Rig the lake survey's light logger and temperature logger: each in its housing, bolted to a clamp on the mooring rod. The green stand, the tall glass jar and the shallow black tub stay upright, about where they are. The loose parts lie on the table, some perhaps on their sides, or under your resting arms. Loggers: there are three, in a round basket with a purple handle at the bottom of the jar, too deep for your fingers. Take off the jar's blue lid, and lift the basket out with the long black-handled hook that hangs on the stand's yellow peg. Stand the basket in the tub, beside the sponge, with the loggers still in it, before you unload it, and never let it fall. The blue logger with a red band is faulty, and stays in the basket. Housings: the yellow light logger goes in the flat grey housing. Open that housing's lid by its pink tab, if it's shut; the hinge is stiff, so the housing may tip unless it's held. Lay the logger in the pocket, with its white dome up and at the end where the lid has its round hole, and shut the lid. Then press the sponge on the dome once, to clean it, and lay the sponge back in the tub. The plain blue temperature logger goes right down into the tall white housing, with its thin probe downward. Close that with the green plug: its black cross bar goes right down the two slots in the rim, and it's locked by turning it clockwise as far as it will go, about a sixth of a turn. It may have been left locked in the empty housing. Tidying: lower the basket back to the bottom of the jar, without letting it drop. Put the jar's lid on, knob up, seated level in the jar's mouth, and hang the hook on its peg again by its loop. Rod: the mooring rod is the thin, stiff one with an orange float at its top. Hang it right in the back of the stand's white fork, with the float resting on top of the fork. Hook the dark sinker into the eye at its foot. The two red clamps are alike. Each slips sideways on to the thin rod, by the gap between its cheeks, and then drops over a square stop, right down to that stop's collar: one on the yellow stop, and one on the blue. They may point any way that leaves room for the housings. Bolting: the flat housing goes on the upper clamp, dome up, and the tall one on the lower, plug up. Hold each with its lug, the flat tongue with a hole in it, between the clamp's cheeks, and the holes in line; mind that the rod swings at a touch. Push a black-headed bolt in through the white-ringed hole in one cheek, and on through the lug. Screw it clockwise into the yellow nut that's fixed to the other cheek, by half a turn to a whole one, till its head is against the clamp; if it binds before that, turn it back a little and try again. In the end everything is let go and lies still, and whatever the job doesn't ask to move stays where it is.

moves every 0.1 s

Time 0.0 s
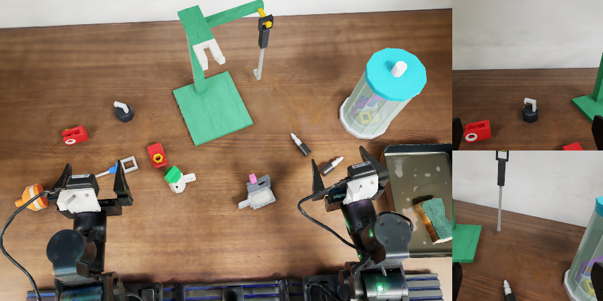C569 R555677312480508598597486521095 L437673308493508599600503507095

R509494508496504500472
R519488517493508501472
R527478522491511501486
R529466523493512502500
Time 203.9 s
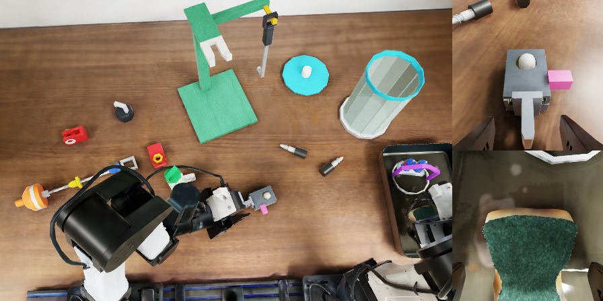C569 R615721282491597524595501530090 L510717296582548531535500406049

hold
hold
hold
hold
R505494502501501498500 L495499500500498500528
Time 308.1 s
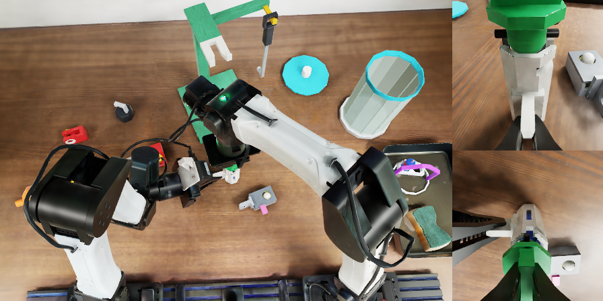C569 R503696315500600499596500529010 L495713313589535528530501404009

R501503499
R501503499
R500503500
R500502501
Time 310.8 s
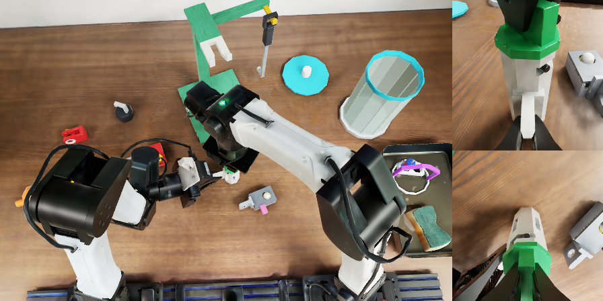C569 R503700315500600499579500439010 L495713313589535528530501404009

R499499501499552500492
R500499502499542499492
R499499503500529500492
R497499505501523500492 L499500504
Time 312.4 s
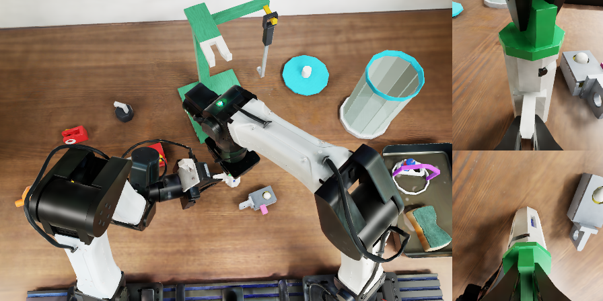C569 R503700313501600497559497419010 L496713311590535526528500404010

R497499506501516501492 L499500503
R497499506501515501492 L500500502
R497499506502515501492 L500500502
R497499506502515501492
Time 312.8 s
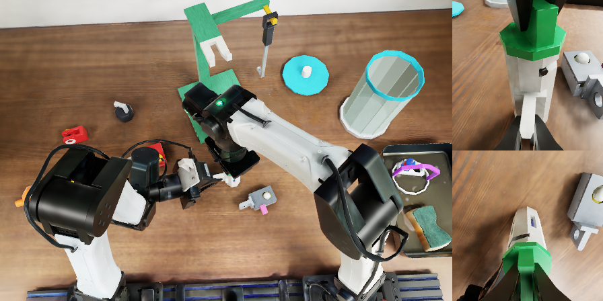C569 R503700313501600497558497418010 L496713312590535527528500404010

R498499506502514501492
R498499506502513501492
R498499505502513501492
R498499505502513501492
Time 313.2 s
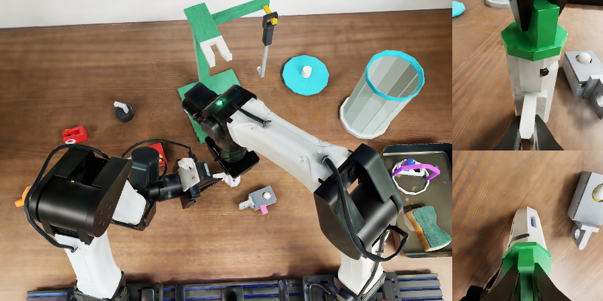C569 R503700313501600497556497417010 L496713312590535527529501404010

R498499505501512501492
R498499505501511501492
R498499505501510501492
R498499504501510501492
R498499504501510502491
R498499504501510502492
R498499504501510501491
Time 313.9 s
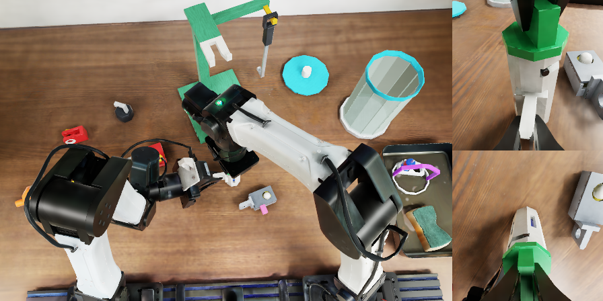C569 R503700313502600497555497416010 L496713312590535527529501404010

R498499505501510501527
R498499505501510501527
R500499502501506501518 L500499498499501500492
R503497497500497499500 L501500495499503499492
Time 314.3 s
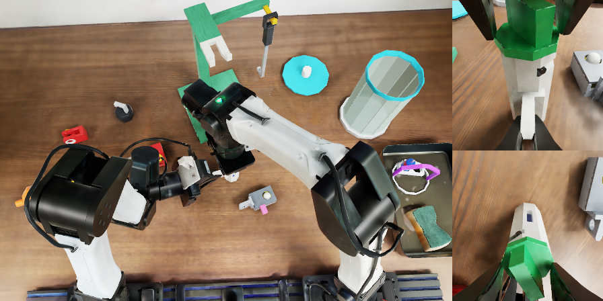C569 R501701316499600499541499409036 L495713314589536530531502405009

R504497497500493499500 L501500495499503499492
R504498497500492499500 L501500495
R503498498501493499500 L501500495
R503498498501493499500 L501500495
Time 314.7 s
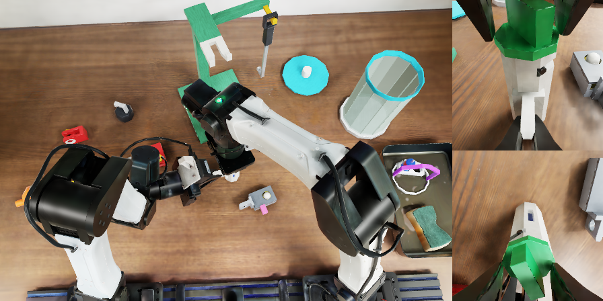C569 R501701316499600499543499410036 L495713314589536529531502405009

R503498498500495499500 L500500495
R503498498501496499500 L500500496
R502498498 L500500496
R503498498 L501500496
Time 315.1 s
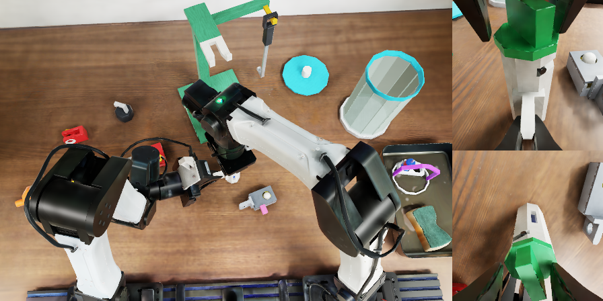C569 R502701315499600499546499411036 L496713313589535528529502404009

R502498500 L500500497
R501498500 L500500498
R500498501
R500498500
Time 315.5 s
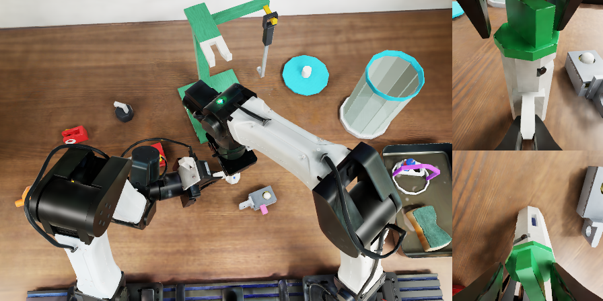C569 R502701316500600499547499412036 L496713313590535527529501404009

hold
hold
hold
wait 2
L499500500500499500540
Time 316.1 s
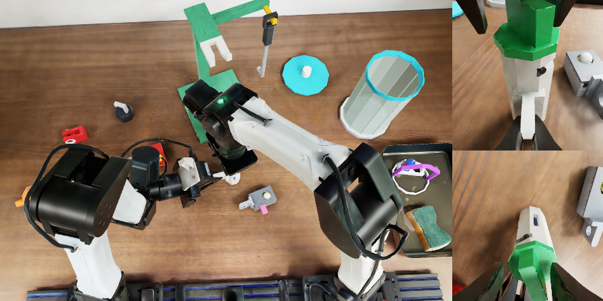C569 R502700316500600500547500412036 L496714312590535527528501404015

L499500500500499500540
L500500501500499500528
L500499502
L500499502
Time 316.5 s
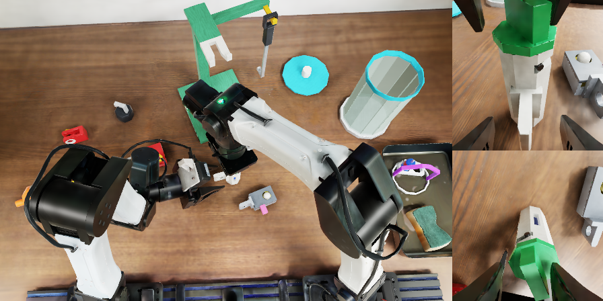C569 R502700316500600500547500412036 L496714312590535527529501404049

L500500503
L500500503
L500499503
L500500502
L500500502
L500500502
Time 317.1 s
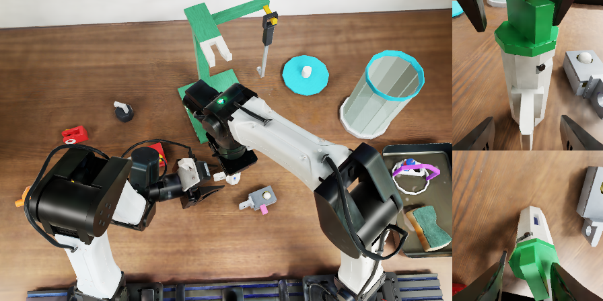C569 R502700316500600500547500412036 L495714312589535527529501404049

hold
hold
R499496500500501501525 L496498500
R498493501501501502525 L491496498500498500500
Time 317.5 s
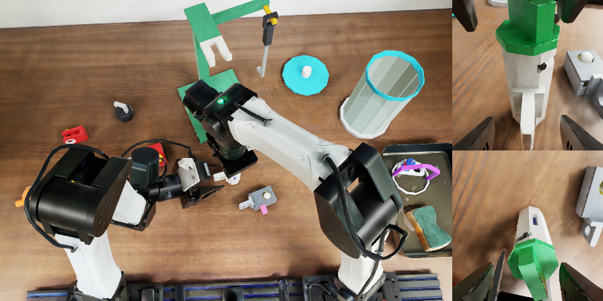C569 R502700315500600499546500411054 L495714312589536528529500404049

R496484503502500503512 L484488497503499500500
R493476506503500504500 L477479497507499499500
R492469507504500504500 L474479493505502499500
R490463509505500505500 L476485487500505499500
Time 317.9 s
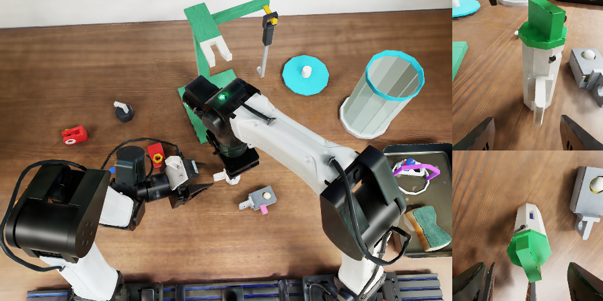C569 R503695315500600499546499411060 L488711312587538530534498406049

R499459513506496507500 L485489487501505499500
R506458518508492508500 L495488494507505498500
R507465517508491508500 L500490496507505498500
R508467519510486508500 L500494496504504498500
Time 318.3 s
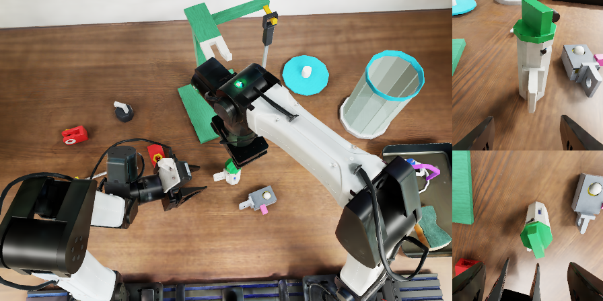C569 R505684318494600505549507413060 L485709310588537529531499405049

R507468519512482509500 L499495497503503498500
R508467521515479509500 L499495497502502498500
R508467523518478509500 L500496497
R511473518518477506500 L500497498
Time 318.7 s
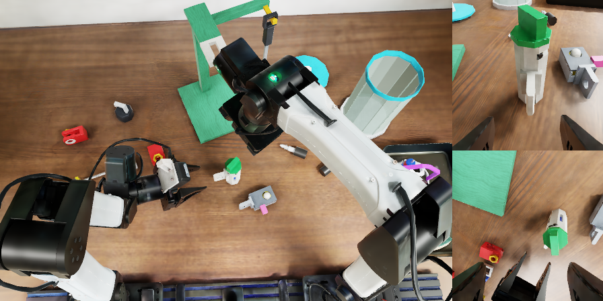C569 R509673324482596520561527425060 L485708310589535528529501404049

R513480516517477504500 L500499498
R514485514518478502500
R514487514519478501500
R514489513520479499500
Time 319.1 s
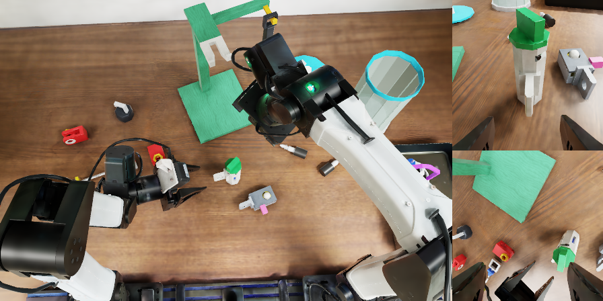C569 R514668329473590535571544444060 L485707309590535527529501404049

R514490513520479497500
R514492513520480495500
R514494514521481494500
R514496514521482493500
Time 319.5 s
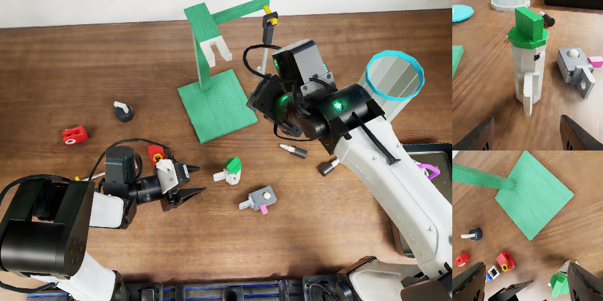C569 R519664334467580550578553467060 L485708309590535527529501404049

R514497514521483492500
R513499515521483491500
R512500516522484490500
R511501517521485489500
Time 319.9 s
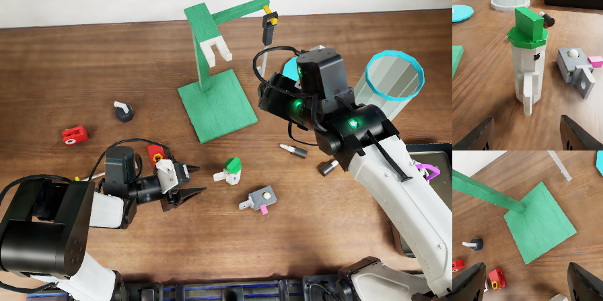C569 R523663339464568564584553490060 L485708309590535527529501404049

R511502518521486488500
R510502520521487486500
R509503520521487485500
R508503522521488485500
